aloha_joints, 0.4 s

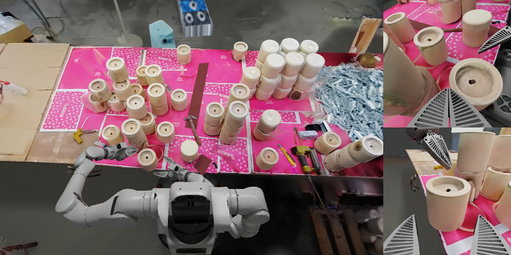R joints -89 -5 -31 -86 -21 1 25, 346 202 97, 45 78 -43, 88 -48 6, 118. L joints 89 68 5 -85 -21 -7 -51, 431 356 160, 37 -54 -76, -90 -41 -15, 0. Camera -133 3 1525, 47 -1 -88, -2 -100 0
[1.561, 1.191, 0.079, -1.478, -0.362, -0.114, -0.882, 0.00, -1.549, -0.086, -0.537, -1.503, -0.358, 0.009, 0.431, 0.99]

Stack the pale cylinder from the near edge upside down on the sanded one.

[1.555, 1.156, 0.056, -1.453, -0.320, -0.123, -0.909, 0.00, -1.515, -0.048, -0.539, -1.445, -0.336, 0.003, 0.430, 1.00]
